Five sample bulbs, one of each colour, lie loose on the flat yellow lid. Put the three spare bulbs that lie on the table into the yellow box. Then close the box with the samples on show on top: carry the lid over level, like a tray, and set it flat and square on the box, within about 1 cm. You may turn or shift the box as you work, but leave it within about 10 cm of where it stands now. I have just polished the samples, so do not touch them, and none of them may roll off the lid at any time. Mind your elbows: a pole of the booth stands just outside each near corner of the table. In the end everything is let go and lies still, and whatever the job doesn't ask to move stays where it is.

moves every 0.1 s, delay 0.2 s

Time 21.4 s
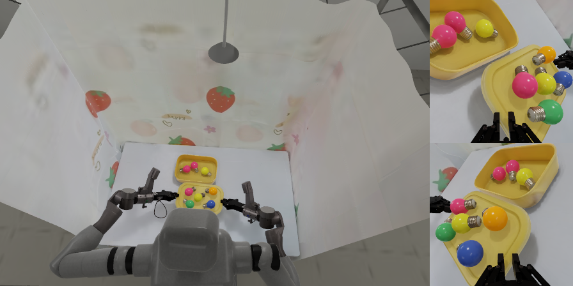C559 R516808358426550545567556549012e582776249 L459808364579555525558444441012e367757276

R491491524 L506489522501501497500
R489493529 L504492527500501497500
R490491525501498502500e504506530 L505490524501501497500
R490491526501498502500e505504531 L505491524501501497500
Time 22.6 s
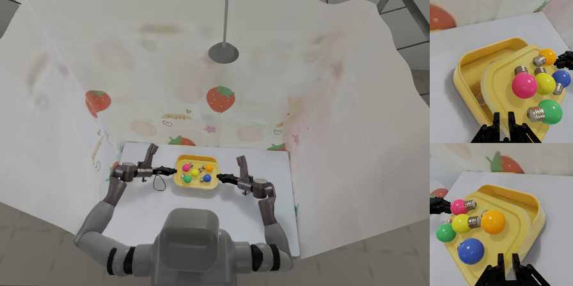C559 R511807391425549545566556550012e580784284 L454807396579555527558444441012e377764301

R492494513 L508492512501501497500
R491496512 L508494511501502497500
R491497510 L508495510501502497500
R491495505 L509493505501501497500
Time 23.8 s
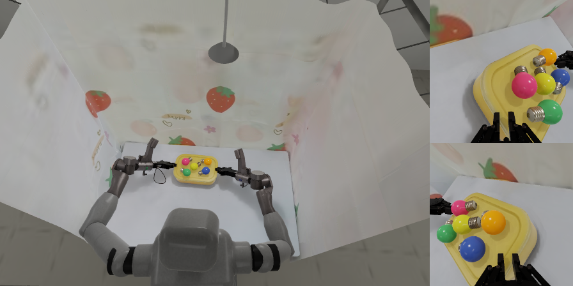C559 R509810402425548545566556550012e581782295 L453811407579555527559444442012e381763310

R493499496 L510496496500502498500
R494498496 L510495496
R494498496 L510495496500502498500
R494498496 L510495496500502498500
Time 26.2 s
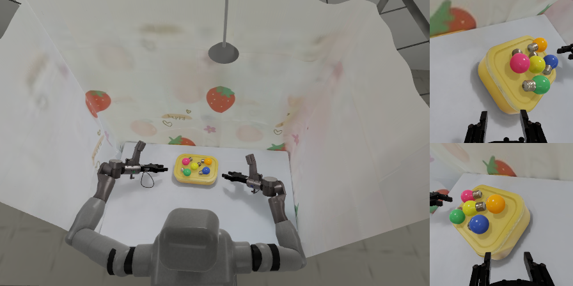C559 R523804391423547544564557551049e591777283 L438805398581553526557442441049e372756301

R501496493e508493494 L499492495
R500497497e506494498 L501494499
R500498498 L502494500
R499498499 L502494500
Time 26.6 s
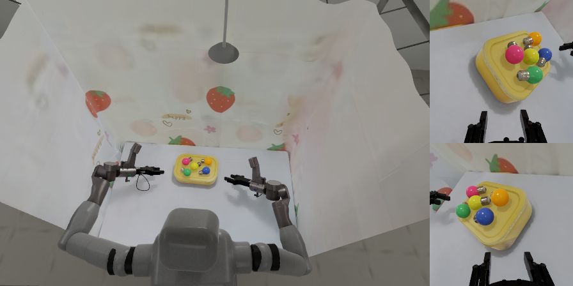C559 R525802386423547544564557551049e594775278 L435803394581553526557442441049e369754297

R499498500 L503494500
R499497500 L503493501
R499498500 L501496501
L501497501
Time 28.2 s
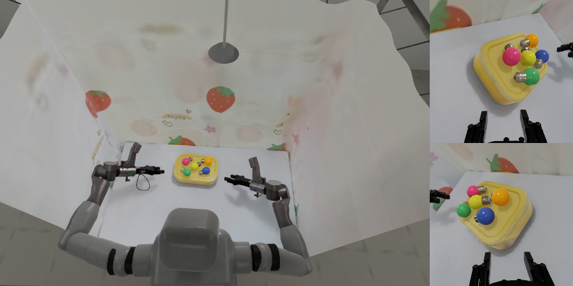C559 R525802386423547544564557551049e595774278 L436802394581552526556442440049e369754297

hold
hold
hold
hold
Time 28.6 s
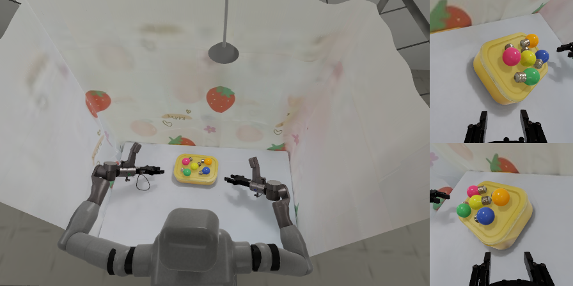C559 R525802386423547544564557551049e595774278 L436802394581552526556442440049e369754297

done
